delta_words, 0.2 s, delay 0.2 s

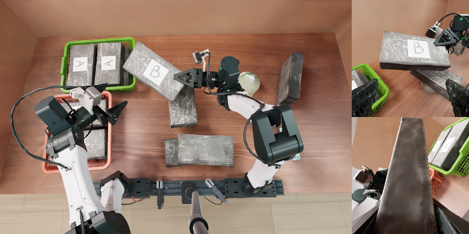R -9 671 367, -100 2 8, 6 88 46, 49. L -213 609 272, 67 20 72, 73 -1 -68, 88. Camera 913, -2 95 31, 100 2 0

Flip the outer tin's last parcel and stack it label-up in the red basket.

R left 7 up 10 near 2 tipnear 29 ccw 1 tipleft 3 close 42 L right 5 up 5 near 5 tipaway 1 cw 2 tipright 1 close 1
